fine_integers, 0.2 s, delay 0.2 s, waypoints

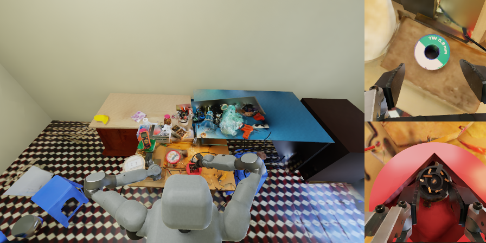R 520 -67 42, 25 34 -91, 79 -61 -1, 35. L 435 277 89, 36 21 -91, 51 -86 0, 64. Camera -114 9 1317, 69 2 -72, 4 -100 1
52046,-6686,4241,-25887,-12774,-5730,3474,43505,27744,8879,-28617,-7790,-6313,6448

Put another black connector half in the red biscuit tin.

52039,-6759,4093,-25932,-12749,-5732,4850,43586,27736,8935,-28638,-7767,-6309,6543
